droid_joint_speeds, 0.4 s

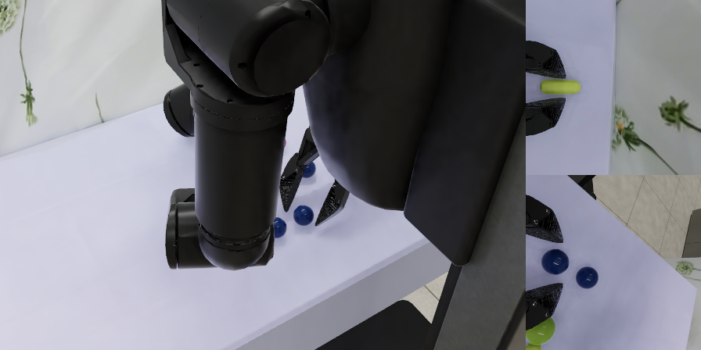R joints -35 -47 83 -116 -7 19 44, 170 28 21, -30 64 -71, 91 42 0, 54. L joints -5 5 -26 -103 37 49 45, 478 56 16, 68 -1 -73, 0 -100 0, 26. Camera -402 466 823, 60 -38 -70, -53 -85 0

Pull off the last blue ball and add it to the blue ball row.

[-0.07, -0.11, -0.07, -0.30, -0.10, 0.21, 0.05, 0.41, 0.00, 0.00, 0.07, -0.30, 0.15, 0.28, 0.15, 0.72]
